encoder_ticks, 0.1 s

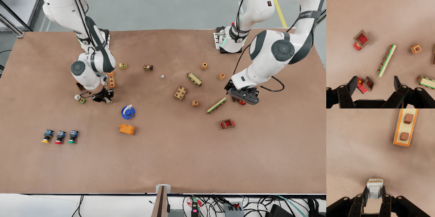R joints 50 20 -26 -142 28 161 156, 445 -364 25, 3 1 -100, -41 91 -1, 31. L joints 96 -2 -113 -130 -1 131 14, 502 390 204, 0 0 -100, -48 -88 0, 78. Camera 826 28 928, -33 -2 -94, 0 100 -2
2616,2273,1756,429,2367,3885,3823,31,3144,2025,762,568,2033,3541,2208,78

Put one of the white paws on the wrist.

2648,2281,1722,440,2369,3854,3835,0,3144,2025,762,568,2033,3541,2208,77
